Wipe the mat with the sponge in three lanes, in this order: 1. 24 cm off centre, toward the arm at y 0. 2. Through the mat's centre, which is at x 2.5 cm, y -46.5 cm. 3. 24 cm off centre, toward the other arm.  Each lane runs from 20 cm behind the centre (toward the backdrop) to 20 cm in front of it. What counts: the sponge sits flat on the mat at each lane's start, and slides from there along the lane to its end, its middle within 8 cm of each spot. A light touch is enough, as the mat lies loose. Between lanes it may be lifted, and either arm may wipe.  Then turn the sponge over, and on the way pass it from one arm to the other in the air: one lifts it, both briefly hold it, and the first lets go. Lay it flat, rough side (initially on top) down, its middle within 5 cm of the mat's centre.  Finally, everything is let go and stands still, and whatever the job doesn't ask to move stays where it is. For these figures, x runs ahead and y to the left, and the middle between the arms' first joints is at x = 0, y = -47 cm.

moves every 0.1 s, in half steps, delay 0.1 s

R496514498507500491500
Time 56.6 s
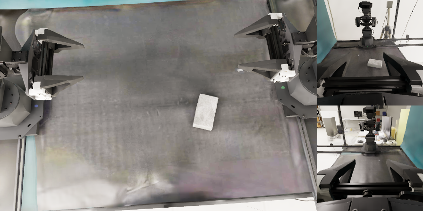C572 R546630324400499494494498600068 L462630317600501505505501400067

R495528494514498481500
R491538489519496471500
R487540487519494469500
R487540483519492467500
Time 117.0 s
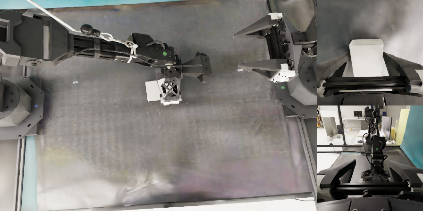C572 R546630324400499494494498600066 L507700329501600500512500401066

L476382496
L448378494
L424390491
L405404490
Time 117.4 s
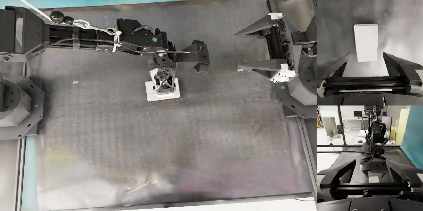C572 R546630324400499494494498600066 L500680328503600500511500401066

L397412489
L400424491
L406436492
L440464497
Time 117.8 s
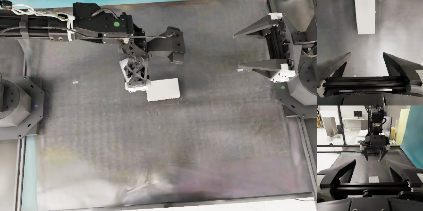C572 R546630324400499494494498600066 L484664325504600500511500401066

L470490501
L490508503
L496510504
L496510506
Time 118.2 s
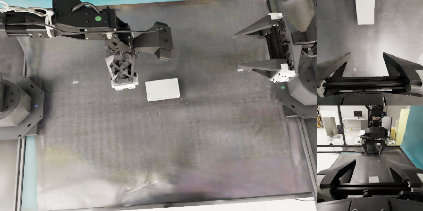C572 R546630324400499494494498600066 L480661325504600500511500401066

L496510504
L498510504
L498508502
L498508502
L498508500
hold
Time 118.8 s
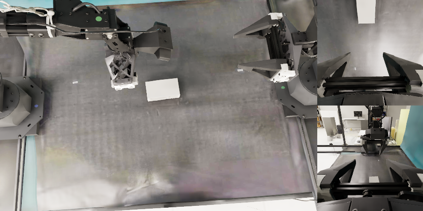C572 R546630324400499494494498600066 L480662325503600500511500401066

hold
hold
hold
hold
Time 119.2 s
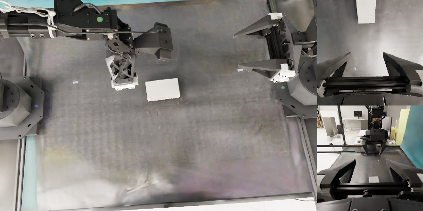C572 R546630324400499494494498600066 L480663325502600500511500401066

hold
hold
hold
hold
